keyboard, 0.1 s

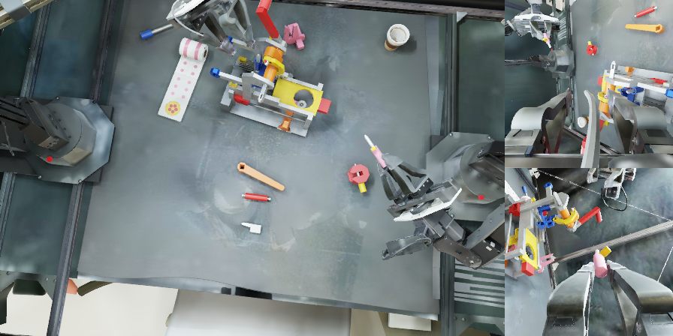R 238 678 143, -70 -8 71, 24 -96 13, 11. L -18 617 330, 67 64 -38, -65 75 11, 41. Camera 919, 1 98 19, 100 -1 0

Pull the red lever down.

R> d12 r1 w2 i1 q2 l1 x11 L> r2 w13 e1 l2
